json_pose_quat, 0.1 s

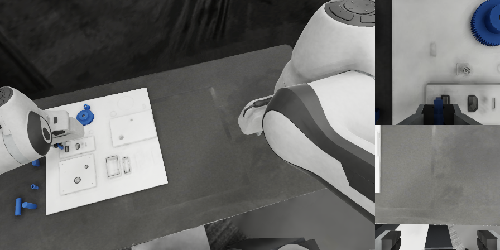R 325 -249 316, -4 -1 -100, -1 -100 1, 77. L 565 331 53, -1 0 -100, -4 -100 0, 8. Camera 167 8 790, 41 -12 -90, -30 -95 -1
{"right": {"position": [0.325, -0.249, 0.316], "rotation": [0.005, 1.000, -0.003, -0.019], "gripper": 0.077}, "left": {"position": [0.565, 0.331, 0.053], "rotation": [0.000, -1.000, 0.020, 0.004], "gripper": 0.008}}

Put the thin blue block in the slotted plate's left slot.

{"right": {"gripper": 0.078}, "left": {"position": [0.558, 0.322, 0.053], "rotation": [-0.003, -1.000, 0.021, 0.004], "gripper": 0.002}}
